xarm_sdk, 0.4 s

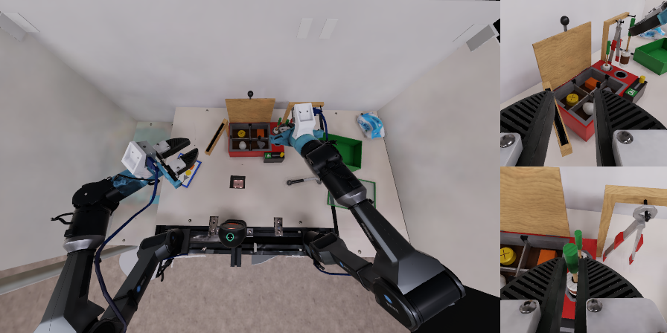R 406 -150 214, 74 13 -65, 17 -99 -1, 9. L 295 164 267, 67 -69 -28, -71 -70 -1, 32. Camera 115 -16 691, 28 -1 -96, 2 -100 1
right.set_servo_cartesian([405.6, -149.5, 213.9, -178.8, -49.2, 8.7])
right.set_gripper_position(79)
left.set_servo_cartesian([294.9, 163.8, 267.3, -178.6, -73.8, -47.0])
left.set_gripper_position(289)

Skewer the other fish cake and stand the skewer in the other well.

right.set_servo_cartesian([406.8, -145.3, 195.0, -179.7, -49.1, 10.2])
right.set_gripper_position(0)
left.set_servo_cartesian([294.8, 163.8, 267.3, -178.6, -73.8, -46.9])
